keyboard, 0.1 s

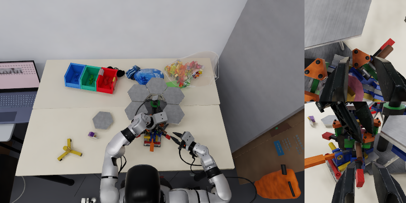R 121 952 313, -76 28 58, 61 -1 80, 19. L 58 959 369, 59 79 15, 22 2 -98, 30. Camera 1102, 1 88 47, 100 -1 0

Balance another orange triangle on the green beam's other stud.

R> x1 L> a3 r5
